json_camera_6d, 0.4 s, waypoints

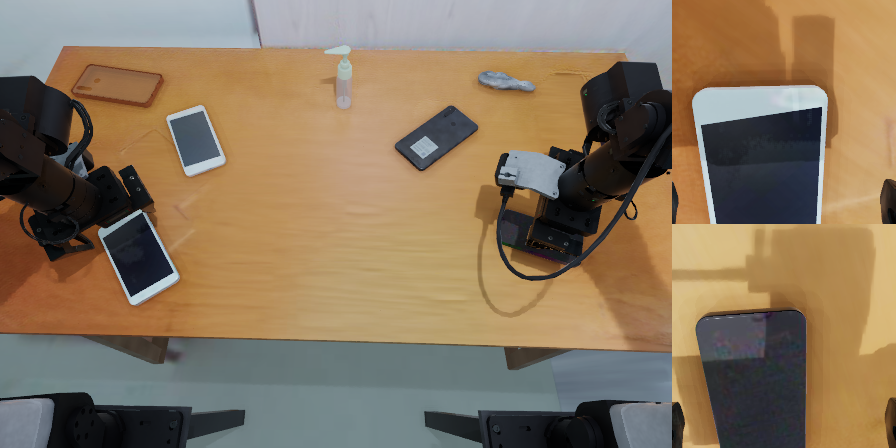R 309 -16 558, 0 29 96, 37 -89 28, 98. L -326 0 554, -2 29 96, 82 -54 18, 98. Camera 554, 0 -43 -90
{"right": {"position": [0.309, -0.016, 0.558], "rotation": [-0.930, -0.352, 0.104, 0.367, -0.888, 0.276], "gripper": 0.098}, "left": {"position": [-0.326, 0.000, 0.554], "rotation": [-0.571, -0.789, 0.228, 0.821, -0.543, 0.178], "gripper": 0.098}}

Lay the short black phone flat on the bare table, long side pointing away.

{"right": {"position": [0.316, -0.011, 0.564], "rotation": [-0.935, -0.336, 0.113, 0.354, -0.884, 0.304], "gripper": 0.098}, "left": {"position": [-0.326, 0.000, 0.553], "rotation": [-0.571, -0.789, 0.227, 0.821, -0.543, 0.177], "gripper": 0.098}}
